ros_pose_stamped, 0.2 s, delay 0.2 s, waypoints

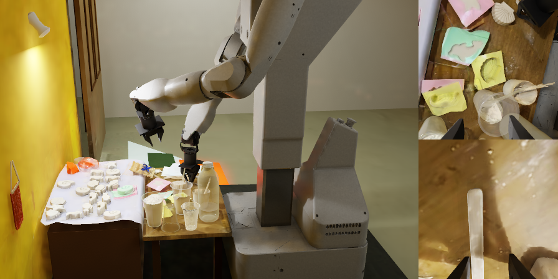R 319 -281 14, 0 1 -100, 52 85 1, 29. L 466 -74 289, -21 -37 -90, -92 -23 31, 34. Base. Camera 446 1698 940, -10 -93 -34, -99 11 0
right_pose: {position: {x: 0.3190, y: -0.2814, z: 0.0141}, orientation: {x: 0.269, y: 0.963, z: 0.004, w: 0.001}}
right_gripper: {position: 0.0289}
left_pose: {position: {x: 0.4660, y: -0.0742, z: 0.2891}, orientation: {x: 0.783, y: -0.581, z: 0.025, w: 0.219}}
left_gripper: {position: 0.0336}
base: {forward: 0.0000, left: 0.0000, turn_left: 0.000}

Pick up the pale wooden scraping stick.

right_pose: {position: {x: 0.3166, y: -0.2851, z: 0.0101}, orientation: {x: 0.269, y: 0.963, z: 0.004, w: 0.001}}
right_gripper: {position: 0.0280}
left_pose: {position: {x: 0.4655, y: -0.0746, z: 0.2896}, orientation: {x: 0.782, y: -0.583, z: 0.025, w: 0.218}}
left_gripper: {position: 0.0342}
